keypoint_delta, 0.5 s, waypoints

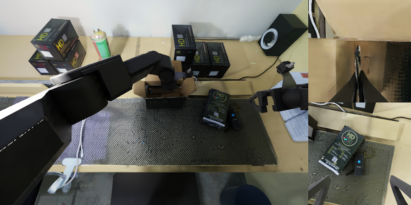R 394 413 244, -9 89 46, 98 -1 20, 99. L 91 550 385, 26 96 10, 8 8 -99, 6. Base. Camera 624, 2 88 48, 100 -2 0

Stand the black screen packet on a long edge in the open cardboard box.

R500500500495500499504500501 L502501498499500475498501505 B500500500
